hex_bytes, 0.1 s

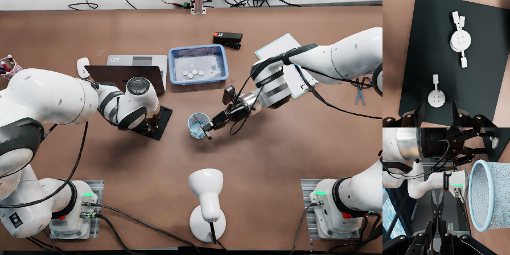R 43 872 293, -87 0 -49, 0 100 0, 17. L -178 996 362, -1 100 1, 18 0 98, 42. Camera 1028, -2 95 32, 100 2 0

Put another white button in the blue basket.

800800800800800800D02800800800800800800876
